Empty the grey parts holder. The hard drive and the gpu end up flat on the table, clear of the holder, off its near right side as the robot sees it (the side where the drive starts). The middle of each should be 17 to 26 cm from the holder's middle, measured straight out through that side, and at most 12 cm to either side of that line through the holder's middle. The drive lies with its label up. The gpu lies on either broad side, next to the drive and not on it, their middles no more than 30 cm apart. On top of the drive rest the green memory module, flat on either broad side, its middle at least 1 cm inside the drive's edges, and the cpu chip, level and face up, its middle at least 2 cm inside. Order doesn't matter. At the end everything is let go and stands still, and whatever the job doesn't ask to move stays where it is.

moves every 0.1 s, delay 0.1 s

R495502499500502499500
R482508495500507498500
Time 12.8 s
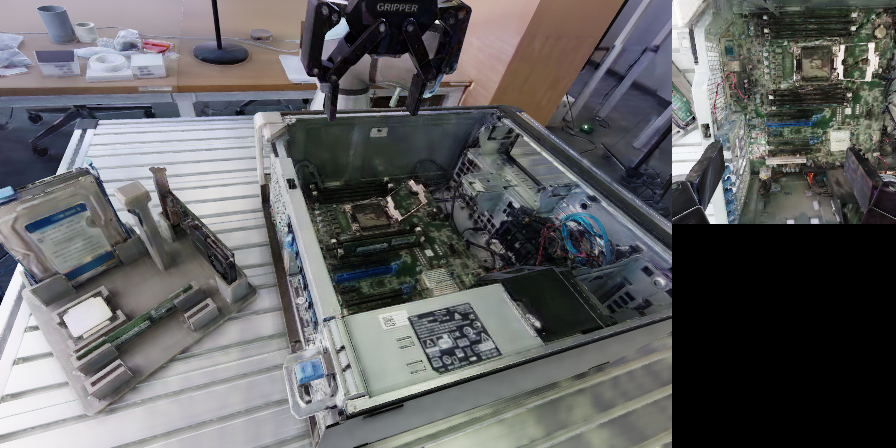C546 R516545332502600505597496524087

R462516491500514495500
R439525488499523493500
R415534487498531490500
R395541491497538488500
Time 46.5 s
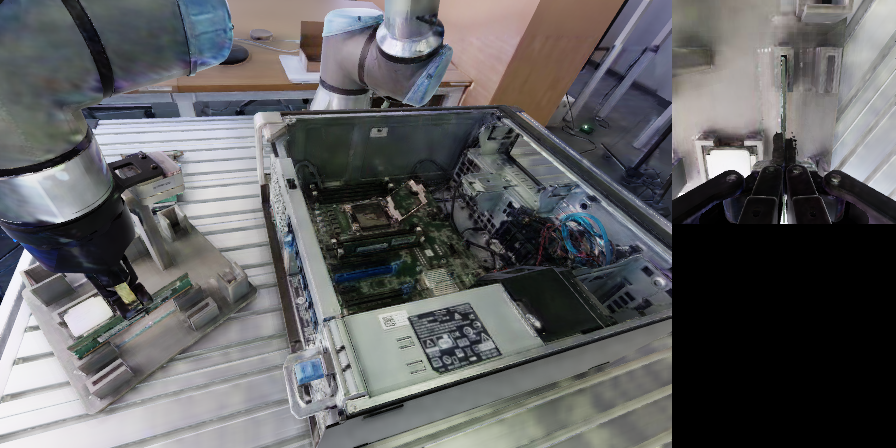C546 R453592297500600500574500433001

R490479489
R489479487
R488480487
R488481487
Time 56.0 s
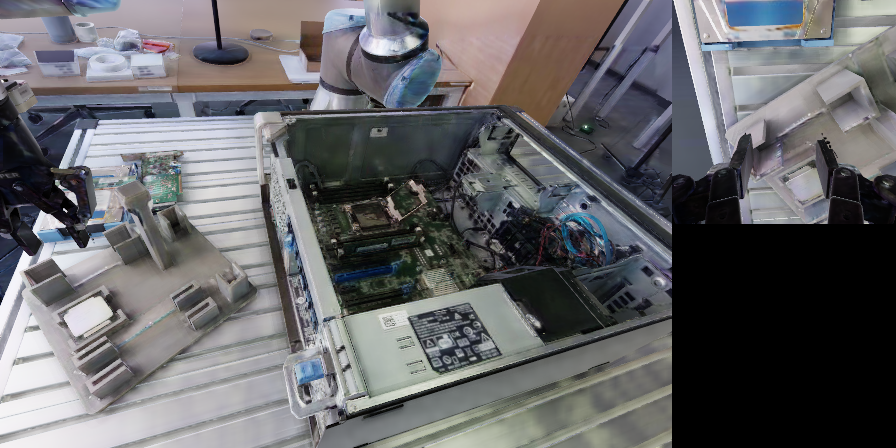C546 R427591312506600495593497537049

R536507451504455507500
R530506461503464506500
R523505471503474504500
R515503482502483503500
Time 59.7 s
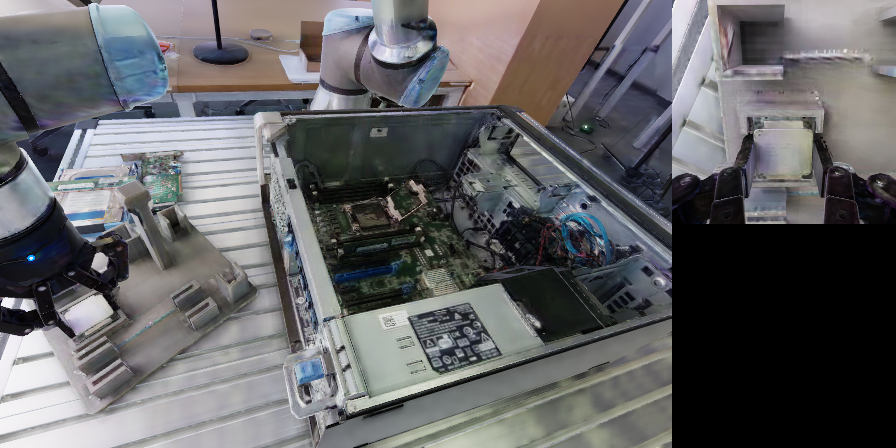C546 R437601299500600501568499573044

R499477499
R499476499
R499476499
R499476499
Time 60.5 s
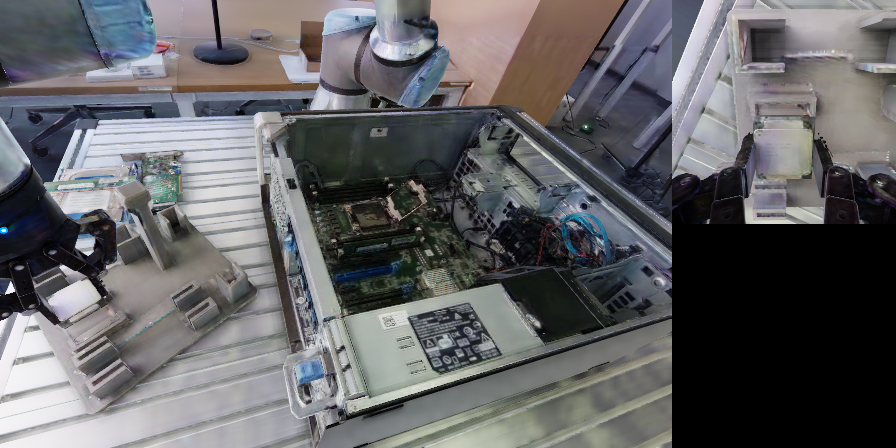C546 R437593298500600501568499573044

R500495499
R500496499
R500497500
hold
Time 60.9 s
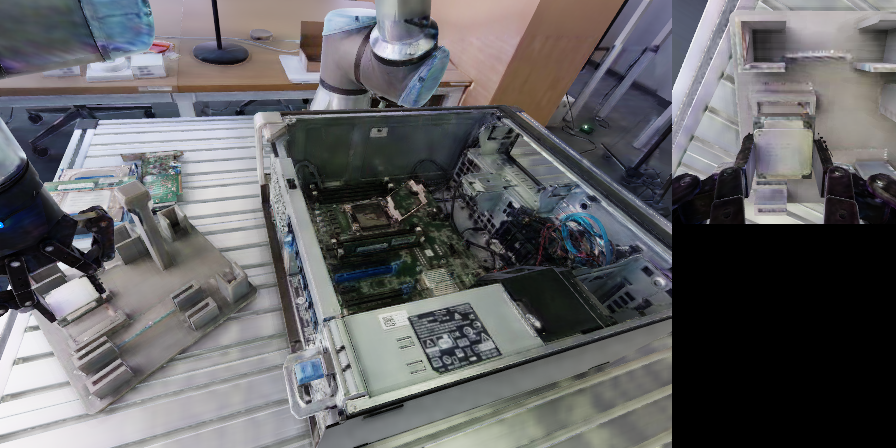C546 R437592298500600500568500573044

hold
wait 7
R490502512500505500490
R467503543500516500490
R442504584500530500490
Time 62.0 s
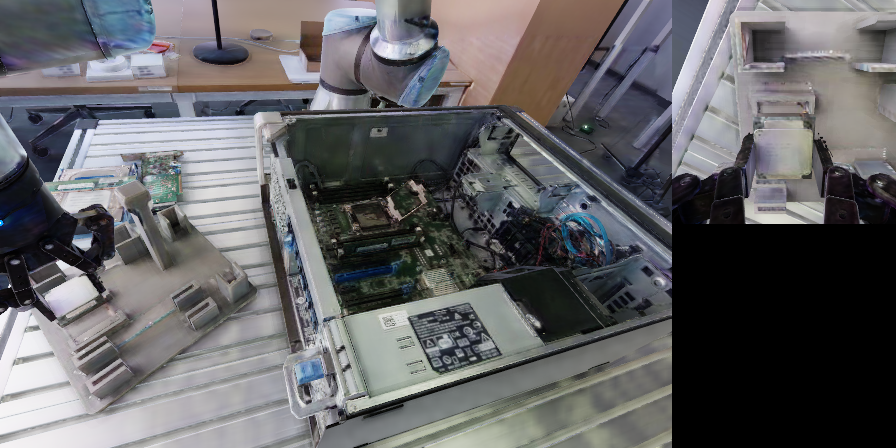C546 R436592300500600500569500572044

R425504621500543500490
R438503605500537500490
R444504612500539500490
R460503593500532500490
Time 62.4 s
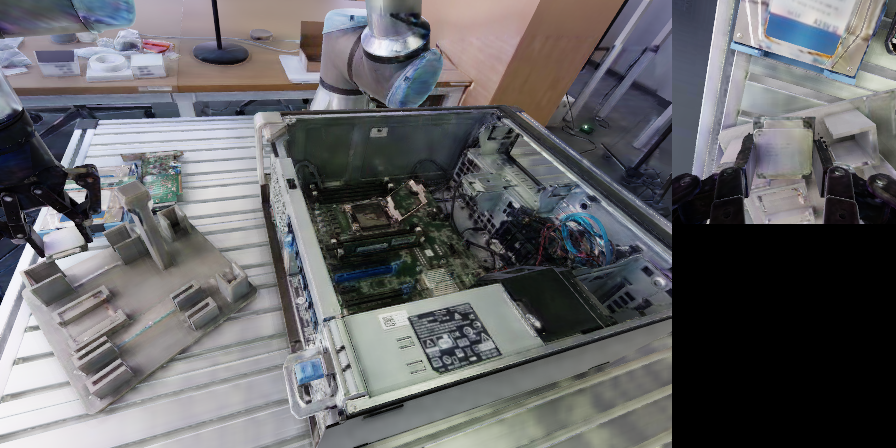C546 R420593325500600501588499547044

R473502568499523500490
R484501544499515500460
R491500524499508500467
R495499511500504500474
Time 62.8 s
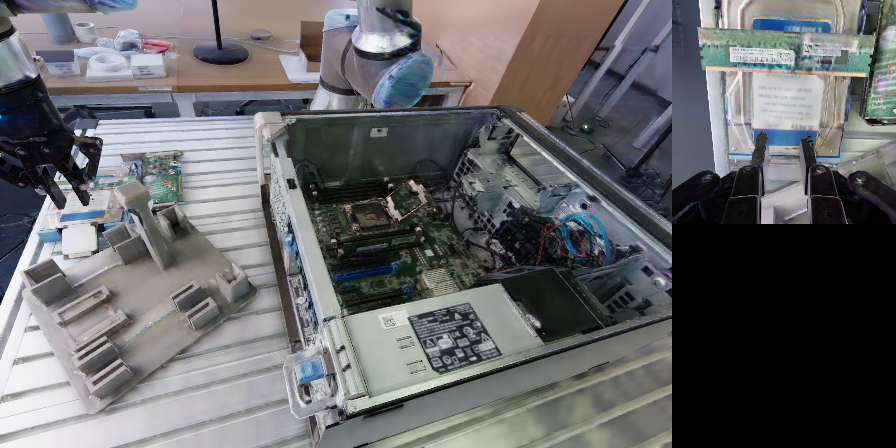C546 R414594341501600500595499530015

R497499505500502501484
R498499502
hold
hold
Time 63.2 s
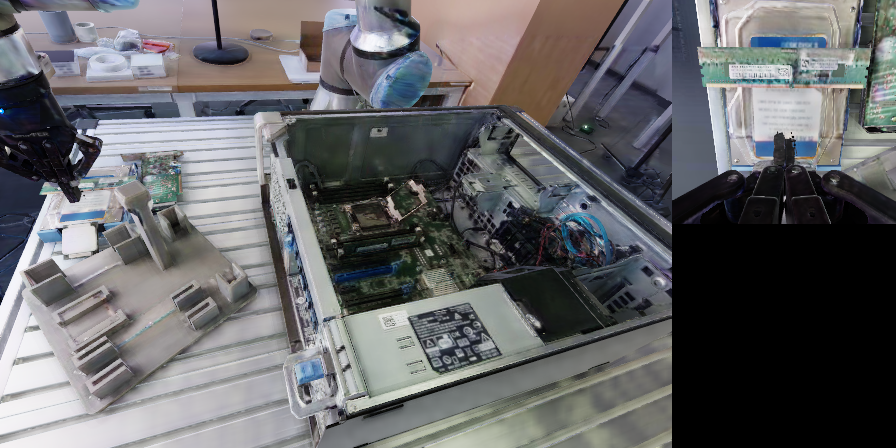C546 R414594342500600500596500529000

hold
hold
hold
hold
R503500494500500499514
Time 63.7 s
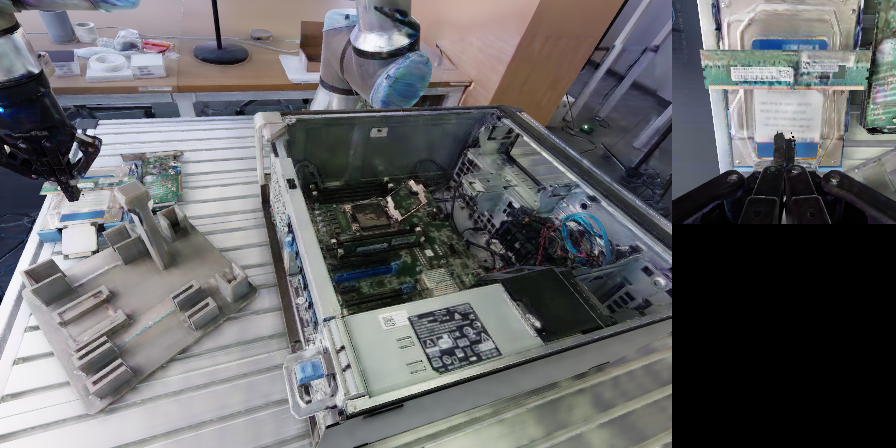C546 R413594342500600500596500529000

R505501489500500500511
R507501484501501500522
R508503480501501500522
R508504479501501500521
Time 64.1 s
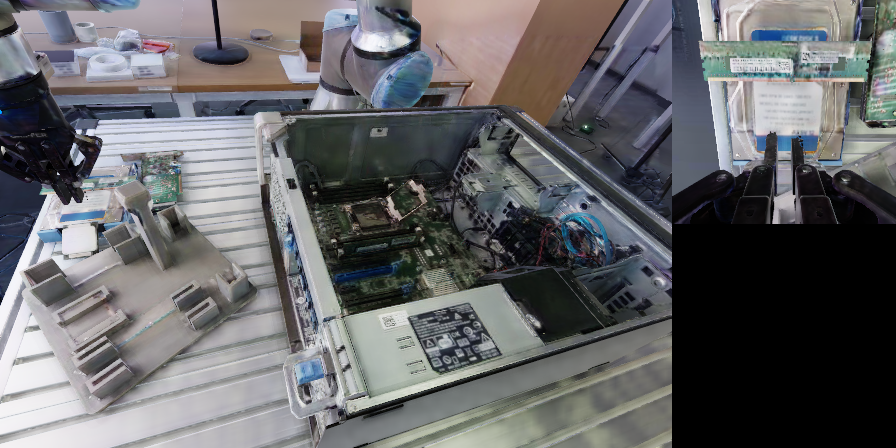C546 R414593340499600500596501528011

R509504478501501499521
R509504478501501499524
R509503478501501499522
R508504479501501500523
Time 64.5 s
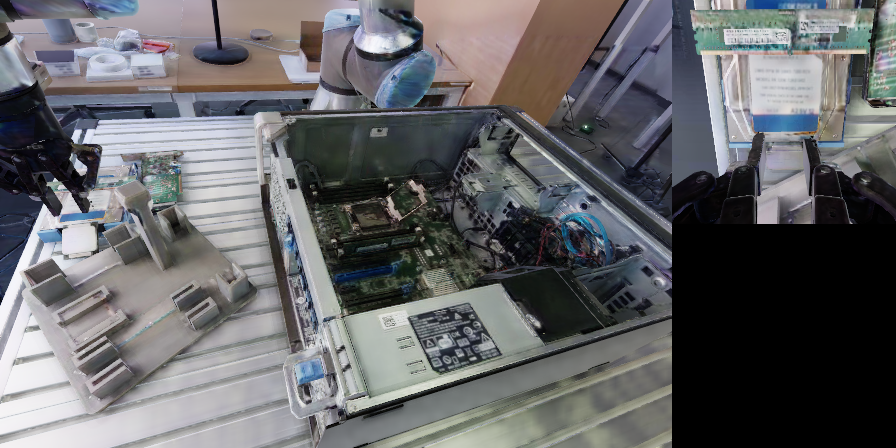C546 R416594334500600501596500527032

R508505480501501500520
R507509483501500500515
R506512486501500500513
R504516490500500500505
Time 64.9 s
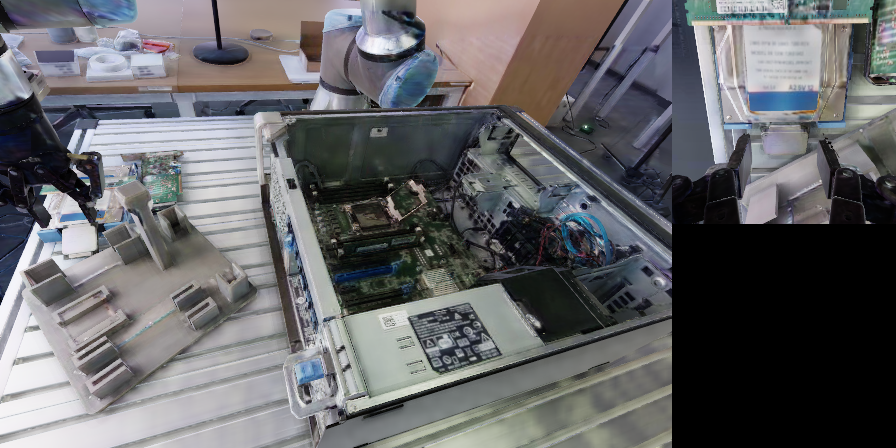C546 R418595330499600502596500527053

R502519494
R501516496
R501518499
R501518499
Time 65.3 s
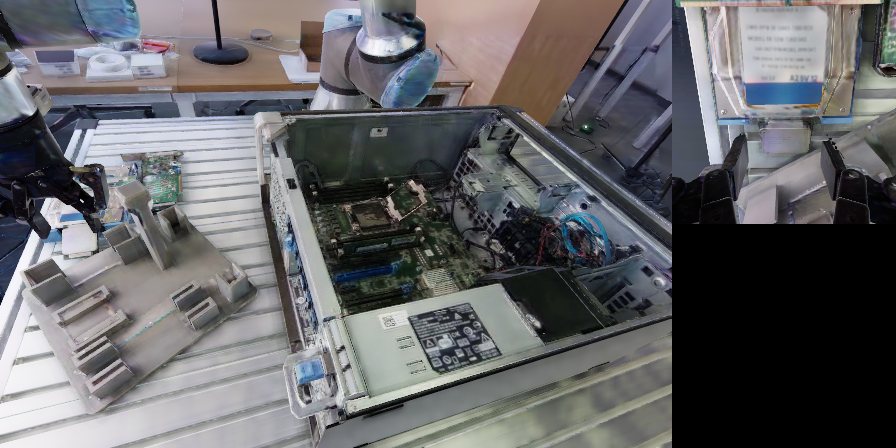C546 R418599328499600501596501527056

R501517500
R502515500
R502513500
R502510500
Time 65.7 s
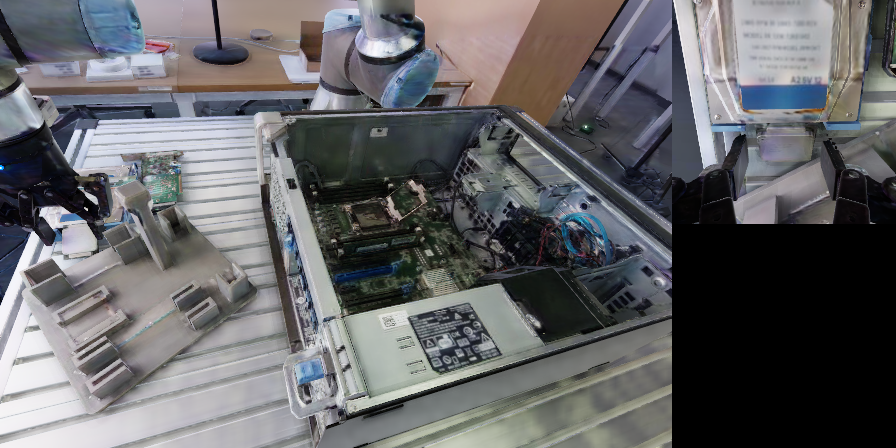C546 R418602328499600501596501527056

R501508500
R501507500
R501506500
R501505500500500499460
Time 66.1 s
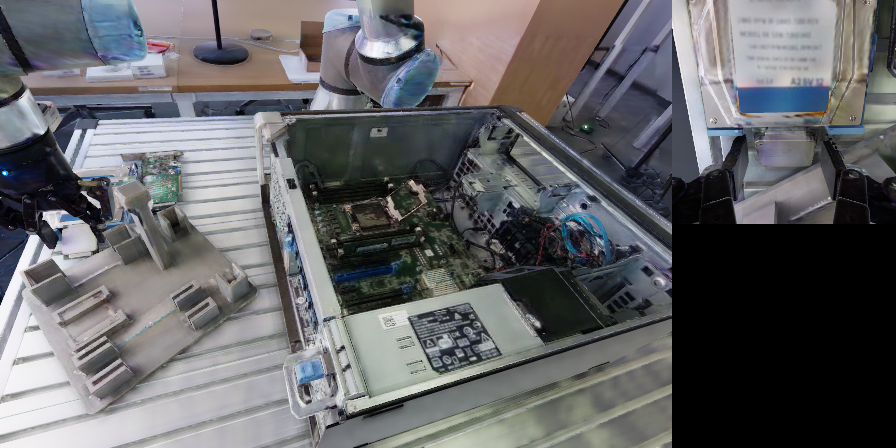C546 R418603328499600501596501527056

R501504500500500499460
R501503500500500499460
R501503500
R501502500500500500460
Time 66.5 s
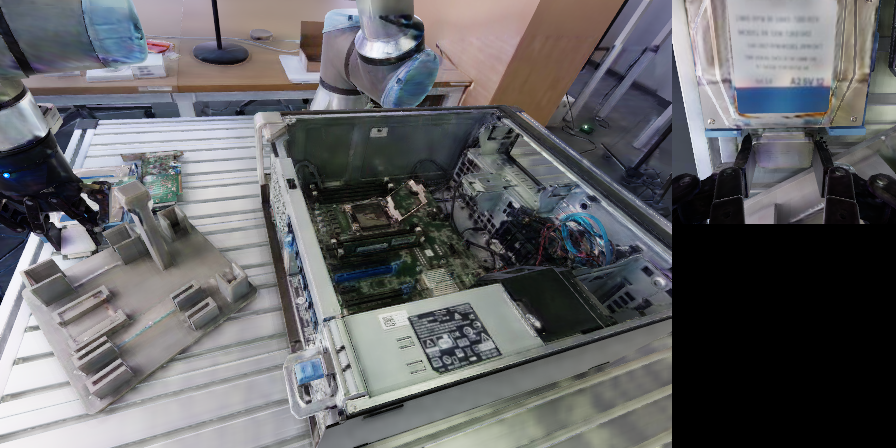C546 R418604328499600501596500527044

R501502500501500500460
R501502500501500500460
R501502500
R501502501
R501502501
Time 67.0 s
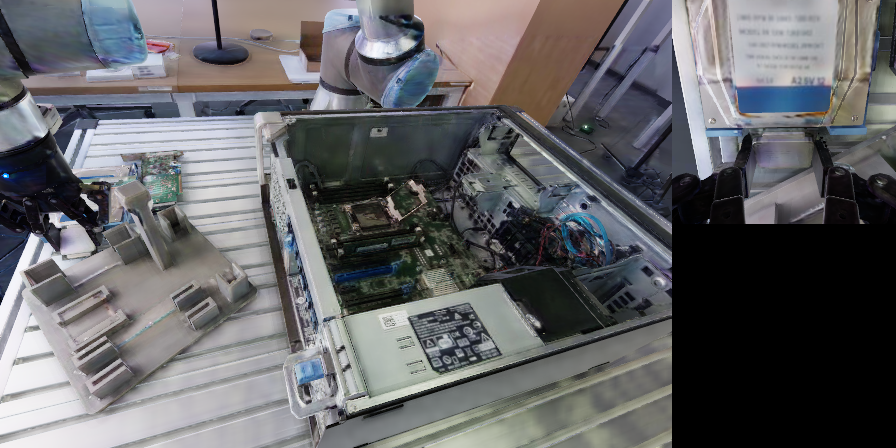C546 R418604328499600502596501527044

R501502501
R501500501
R501498501
R501492501
R501486501
R501484501
R499479501
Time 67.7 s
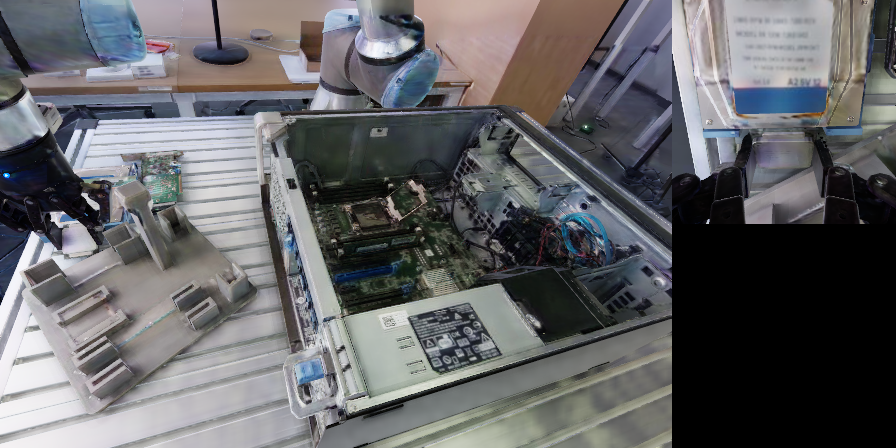C546 R419602329500600502596500527044

R499478501
R499480501
R499484501
R499489501
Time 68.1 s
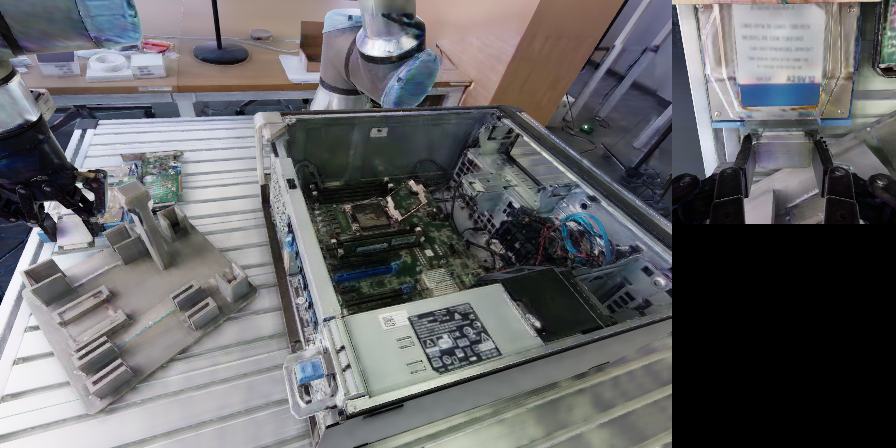C546 R419598329500600502596500527044

R499493500
R499495500
R499497500
R499497500
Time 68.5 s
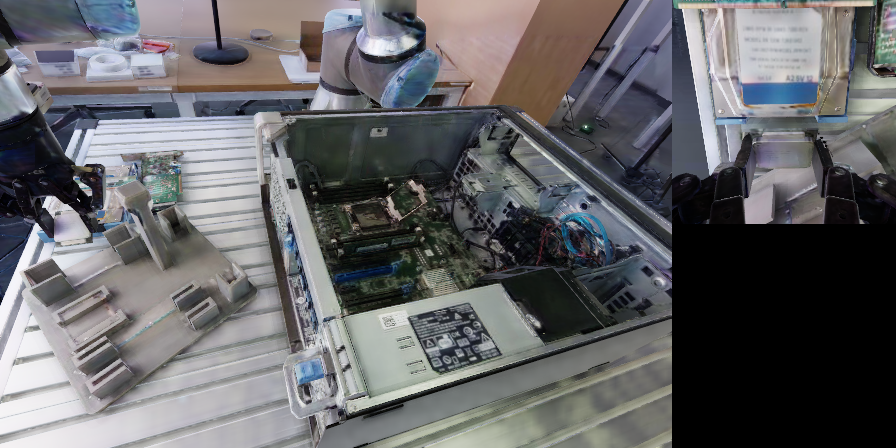C546 R419597329500600502596500527044

R499498500
hold
hold
hold
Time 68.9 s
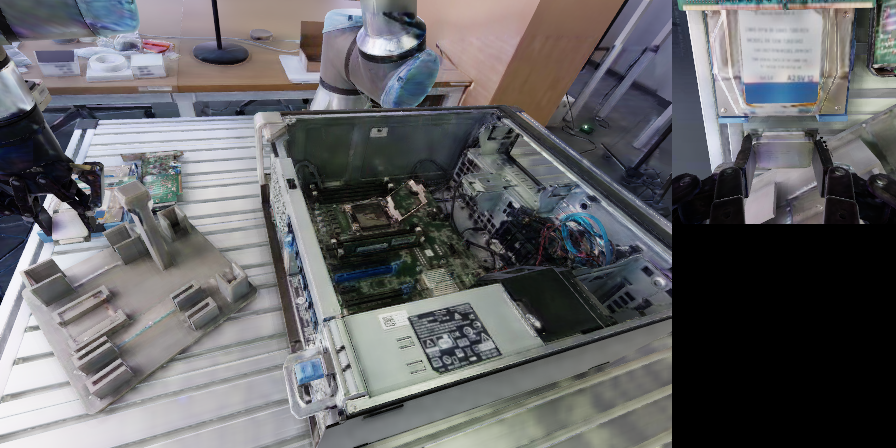C546 R418596329499600502596500527044

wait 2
R498500505495500498490
R496500510490500497490
R495499514486499495490
R495498518483499495490
R494498519482499494490
R494497520481499495490
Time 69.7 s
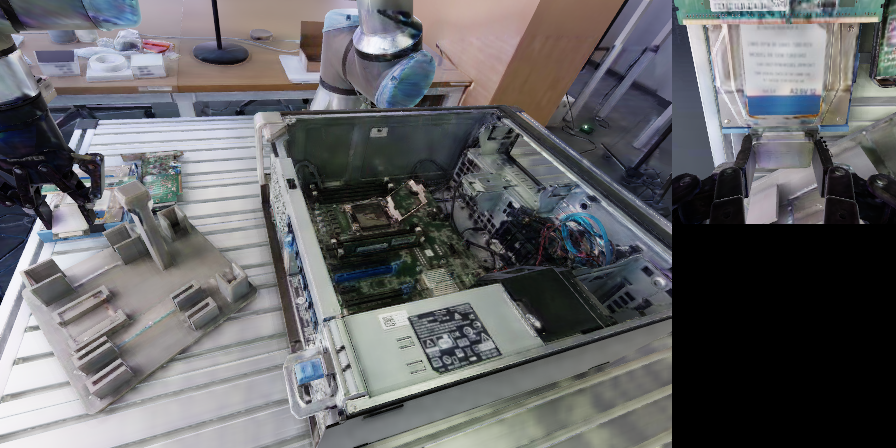C546 R417596332503599490596500527044

R494497520481499495490
R493497520481499495490
R493497520481499495490
R494503518483499495490
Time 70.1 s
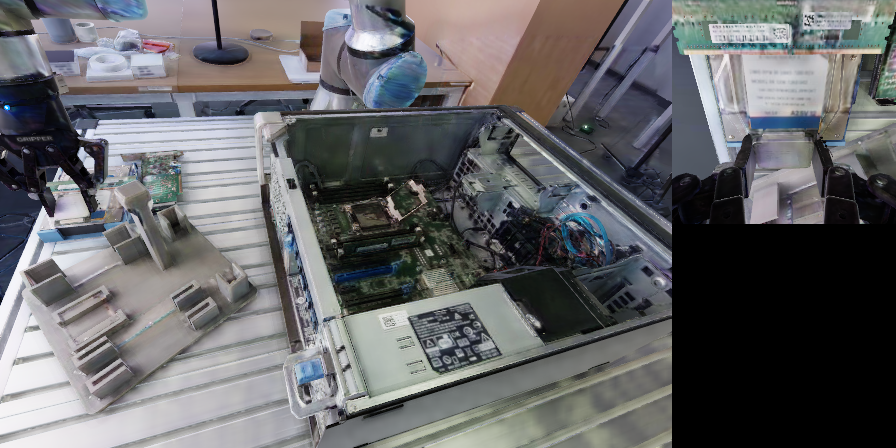C546 R415595337507596475596500528044

R495509515485499496490
R497511511490500497490
R499511507493500498490
R500510504496500498490
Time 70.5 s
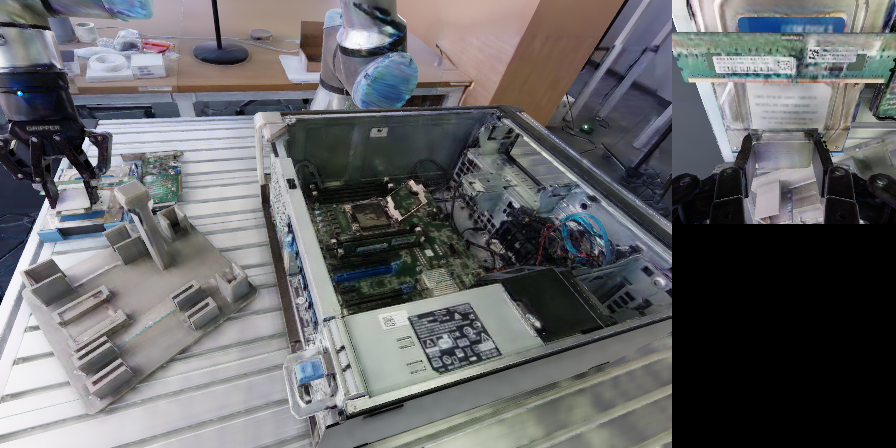C546 R414596341510593464596500528044

R501508502
R501507500499500499516
R501506500500500500516
R501504500500500500516
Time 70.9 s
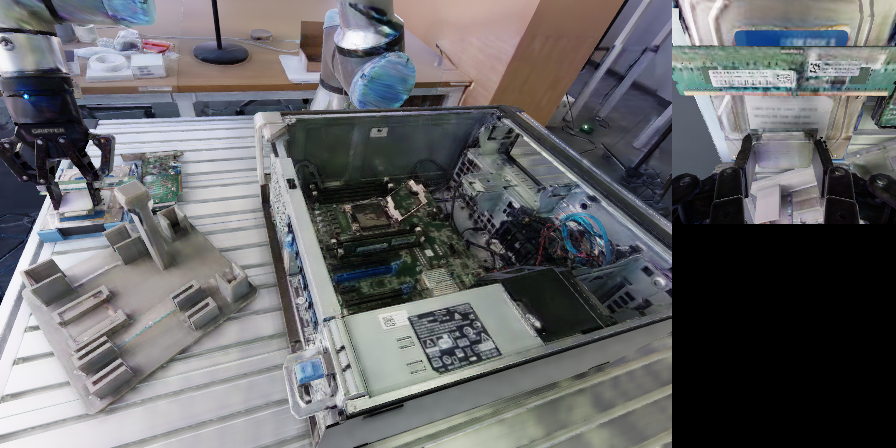C546 R414598341511592462596500528044

R502503500500500500516
R502497500500500500520
R502492500500500499505
R502486500500500499511
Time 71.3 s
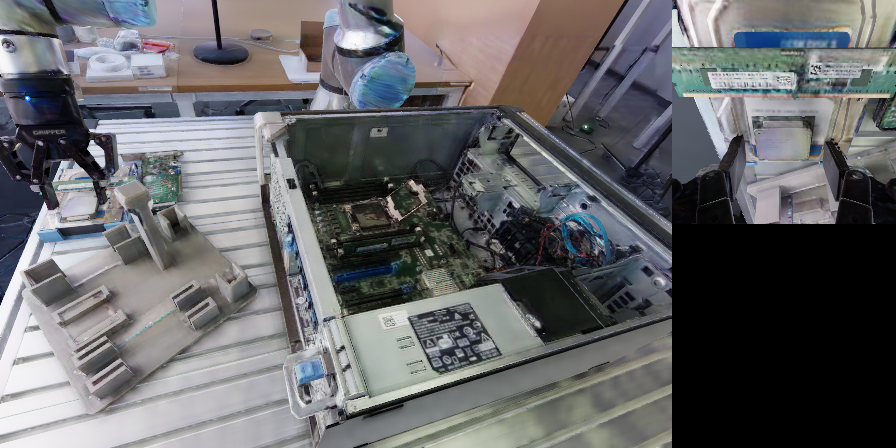C546 R414598341511592462596500528060

R501481500500500500511
R500478499500500500512
R500477499500500500511
R500476499500500500512
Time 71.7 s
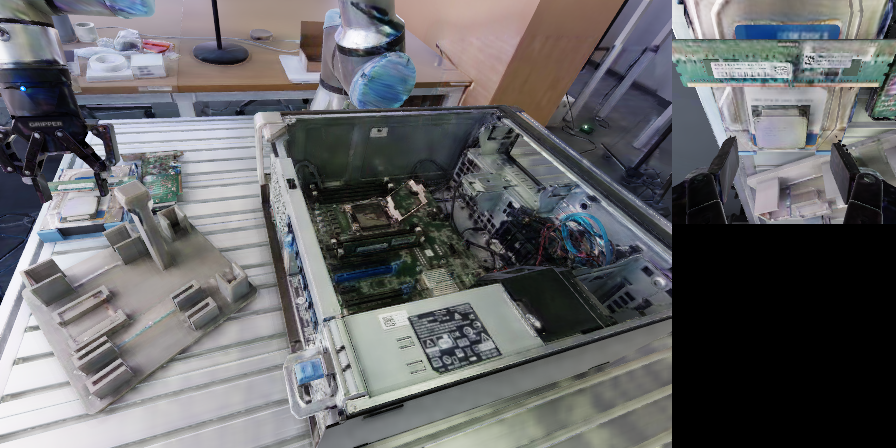C546 R414594341511592463596500528071

R500476499500500500511
R500476499500500500512
R500476499500500500511
R500481499500500500507
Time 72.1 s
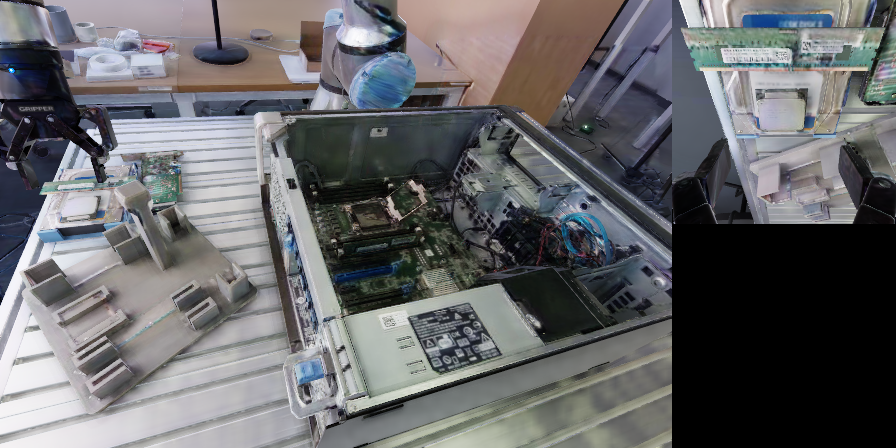C546 R414588341511592463596500528081

R500487499500500500506
R501492499
R501496499
R501497499
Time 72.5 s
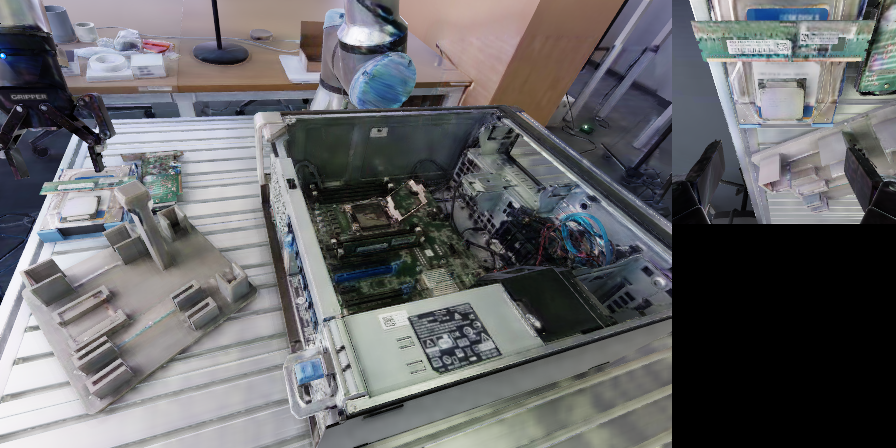C546 R414586341511592463596500528087

hold
hold
hold
hold
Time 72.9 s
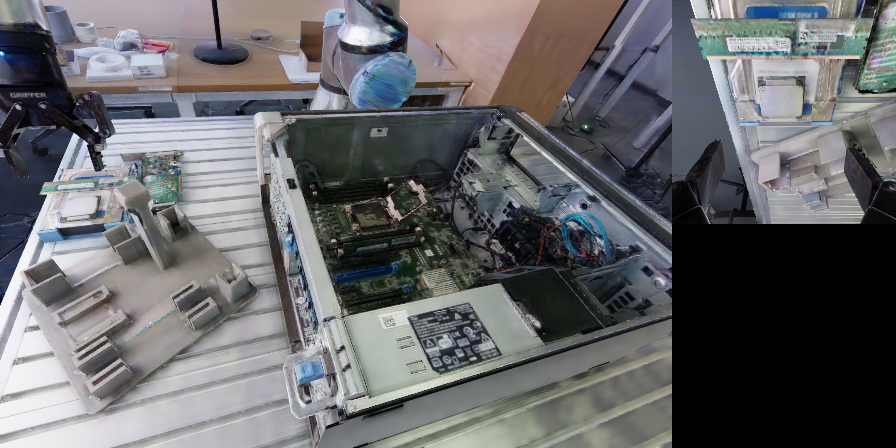C546 R414585341511592463596500528087

hold
hold
hold
hold
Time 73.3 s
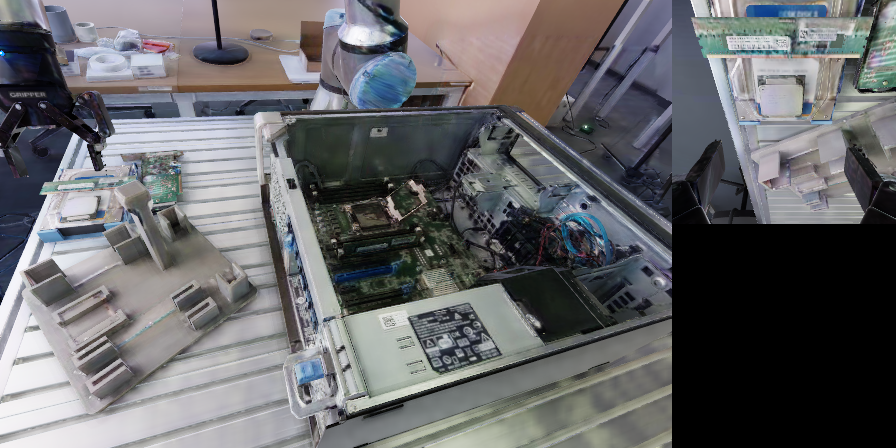C546 R414585341511592463596500528087

hold
hold
hold
hold
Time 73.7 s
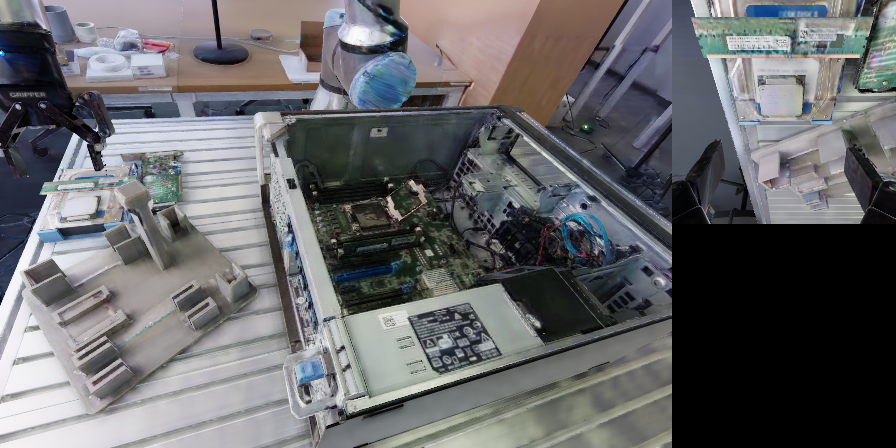C546 R414585341511592463596500528087

hold
hold
hold
hold
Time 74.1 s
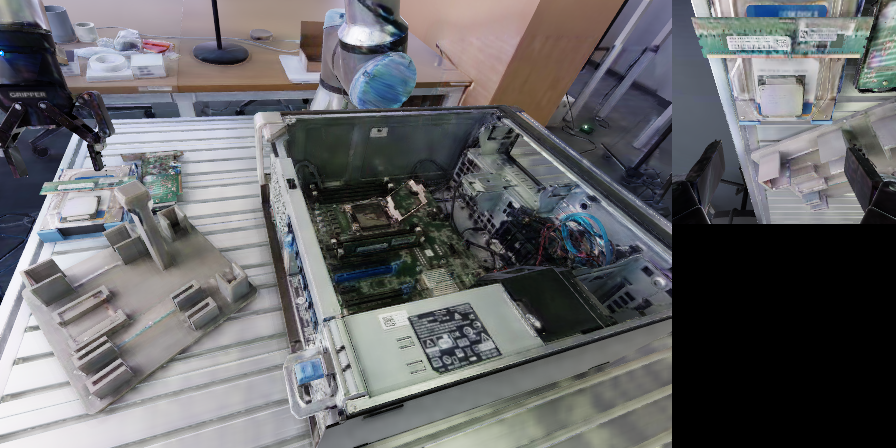C546 R414585341511592463596500528087

done
